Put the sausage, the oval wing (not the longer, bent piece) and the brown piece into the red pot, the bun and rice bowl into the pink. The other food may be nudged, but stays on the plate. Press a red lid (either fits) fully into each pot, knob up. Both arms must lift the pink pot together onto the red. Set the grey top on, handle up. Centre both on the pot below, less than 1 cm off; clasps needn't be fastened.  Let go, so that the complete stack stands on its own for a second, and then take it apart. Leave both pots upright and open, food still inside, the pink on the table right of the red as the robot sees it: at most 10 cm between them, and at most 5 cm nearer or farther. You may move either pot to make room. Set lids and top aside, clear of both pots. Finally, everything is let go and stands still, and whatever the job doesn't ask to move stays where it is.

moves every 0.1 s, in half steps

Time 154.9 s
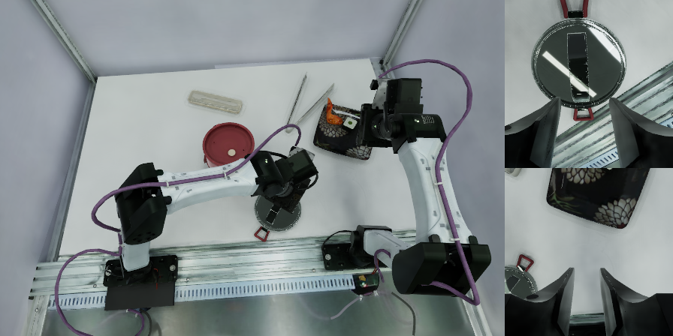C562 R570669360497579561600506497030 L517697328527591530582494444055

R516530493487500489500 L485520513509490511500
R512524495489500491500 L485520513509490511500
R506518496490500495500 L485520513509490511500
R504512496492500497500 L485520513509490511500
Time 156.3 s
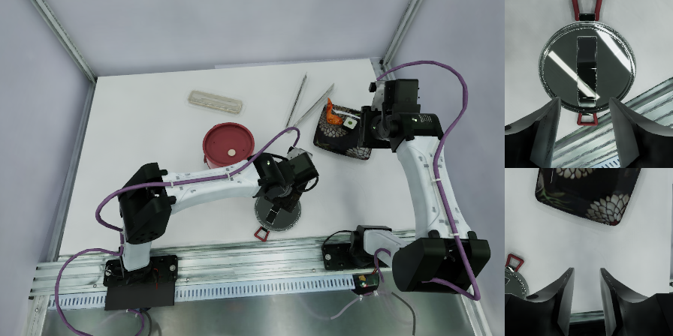C562 R572671360501581558600502496030 L515700330522591534585499447055

R500510496494500500500 L496502500
R500510496
R500508496
R500506496
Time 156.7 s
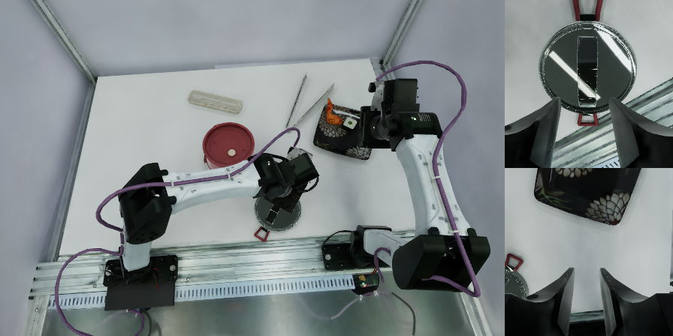C562 R572672360501582557600502496030 L515700330522591535585500447055

R500504496
R498502496
R500502496
R500502496 L504522500
R498502494 L510542503
R500502496 L510556503
R500502496 L512560505
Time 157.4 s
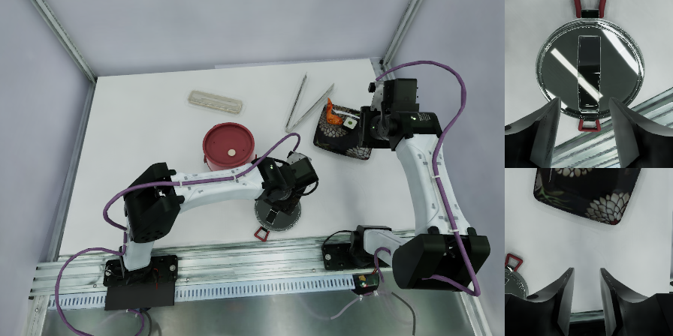C562 R572672360501582557600502496030 L514706329519592534585502447055

R498502496 L514542505502502494500
R498502494 L520526507505502490500
R498502494 L522518507505502490500
R498502496 L520520507503502492500
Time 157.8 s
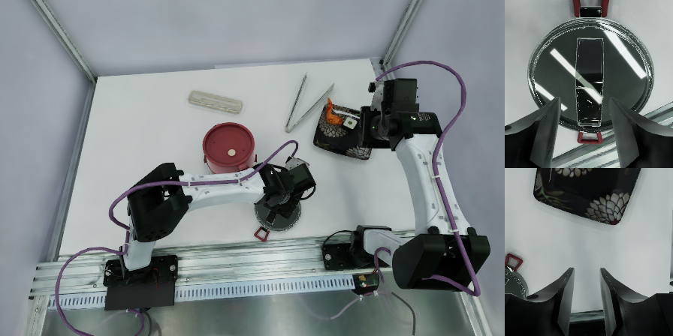C562 R572672360501582557600501496030 L514712329519592534585502447055

R498502496 L518514507502500494500
R498502496 L514508505
R500502494 L512500505502500494460
R500502496 L512496505502500494460
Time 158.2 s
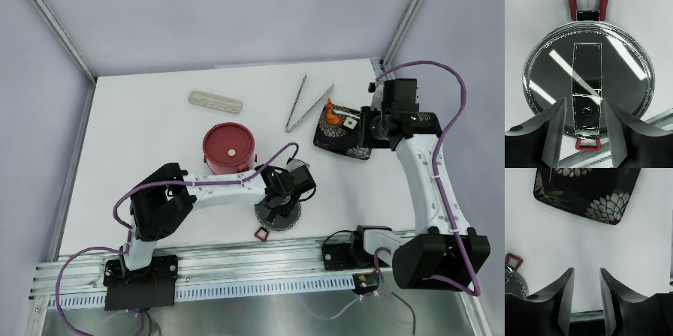C562 R572672360501582557600501496030 L515714330519592534585502447042

R498502496 L510496505502502494460
R498502496 L510496503502502494477
R500502496 L510496505502500494477
R500500496 L510496503502500494477
R500502496 L510478505
R500500496 L510460505
R500500496 L510444505
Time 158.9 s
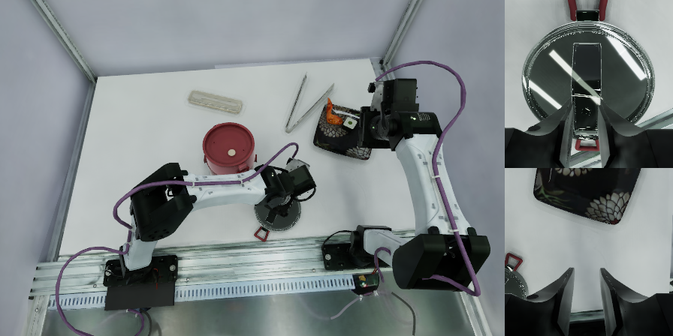C562 R572672360501582557600501496030 L515714330519592534585502447024

R500500496 L510426505
L514430505503502492490
L514438505503502492490
L512408505503500492490
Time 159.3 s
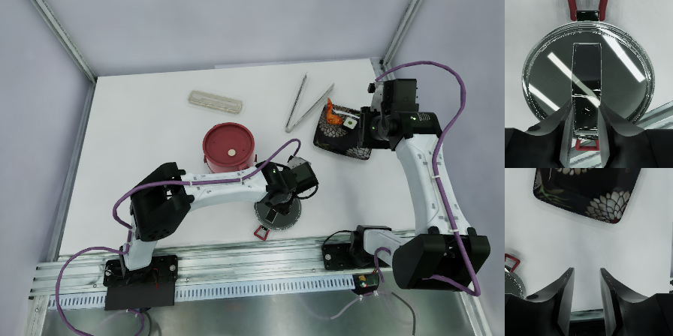C562 R572673359501583556600501496030 L515710329517593533585503447024

L512370505503500490490
L516320507505500488490
L508294505505500488490
L492280501503500492490
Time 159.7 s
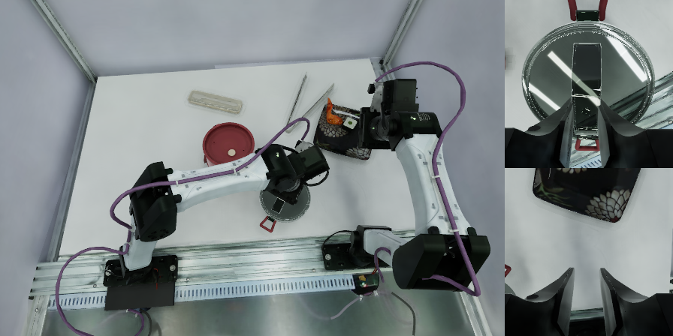C562 R572673359501583556600501496030 L520690331522591535585500447024

L476284498
L424330525498504504490
L380392552493506514490
L339454578488512523490
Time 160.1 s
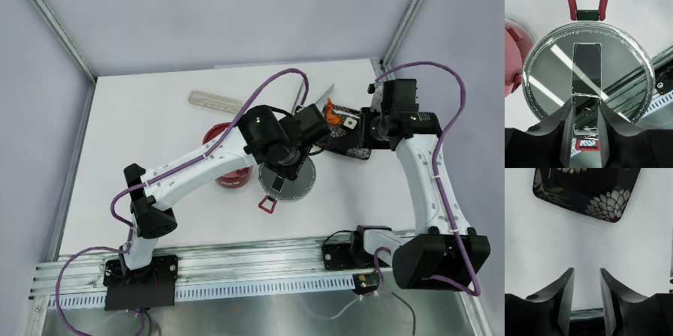C562 R572673359501583556600501496030 L514664337524590537585499447024

L329452595489516515490
L342436594496522502490
L352430585501528492490
L375452568503526490490
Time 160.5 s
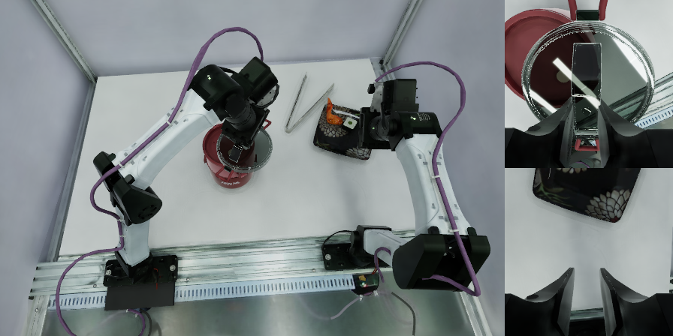C562 R572673359501583556600501496030 L488660355518593533585502447024

L398478560505524490490
L446486533505522490490
L487480519507520486490
L513468509509516483490
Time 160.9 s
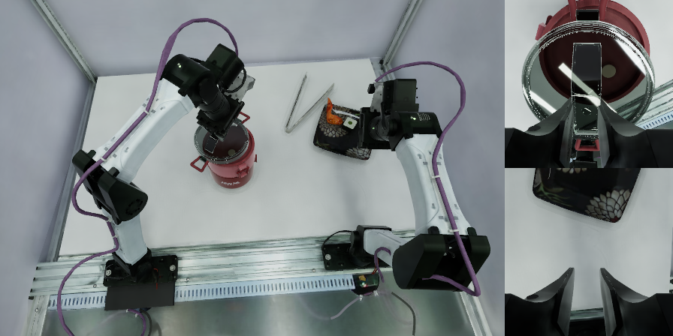C562 R572673359501583556600501496030 L476662360517594529582502443024

L516466503509512483490
L514466503509510485490
L512468501509508487490
L510468501509508487490
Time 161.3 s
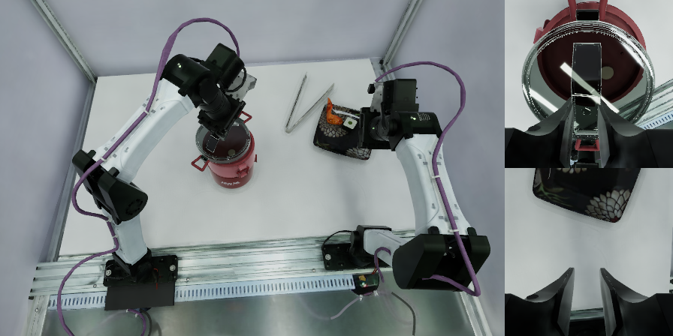C562 R572673359501583556600501496030 L477662361519594529582502442024

L510468501509508487490
L510468501509508487490
L508468501507508486490
L508468501507506486490
L510468501507506486490
L510468501507506486490
L510468501507506486490
L508468501507506486490
L508468501507506486490
L508468501509506487490
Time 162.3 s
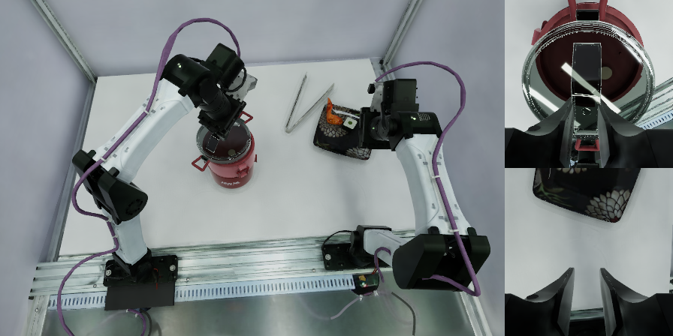C562 R572673359501583556600501496030 L477662360520594529581501441024

L508468501509506489490
L508468501509506489490
L506470500507504488490
L506472502507504488490
L506472502507504488490
